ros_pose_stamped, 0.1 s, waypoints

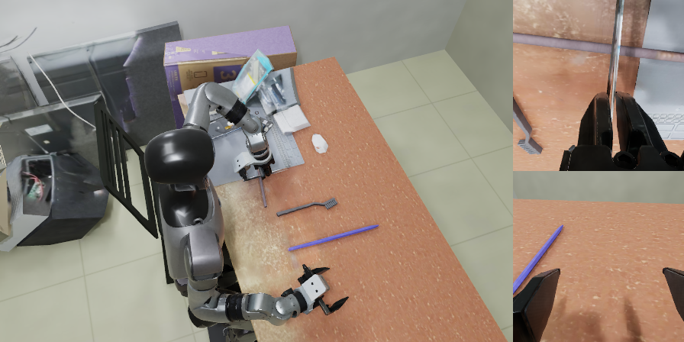R 307 -206 109, 93 26 -28, 26 -97 -4, 81. L 235 199 52, 19 -2 -98, 0 100 -2, 6. Camera 13 -546 1262, 13 53 -84, 97 -24 0
right_pose: {position: {x: 0.3066, y: -0.2056, z: 0.1095}, orientation: {x: -0.794, y: -0.093, z: -0.594, w: 0.093}}
right_gripper: {position: 0.0814}
left_pose: {position: {x: 0.2348, y: 0.1988, z: 0.0517}, orientation: {x: -0.003, y: 0.995, z: -0.008, w: 0.096}}
left_gripper: {position: 0.0055}

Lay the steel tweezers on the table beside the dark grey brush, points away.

right_pose: {position: {x: 0.3066, y: -0.2055, z: 0.1097}, orientation: {x: -0.793, y: -0.093, z: -0.594, w: 0.094}}
left_pose: {position: {x: 0.2488, y: 0.1858, z: 0.0539}, orientation: {x: -0.007, y: 0.995, z: -0.008, w: 0.097}}
left_gripper: {position: 0.0000}
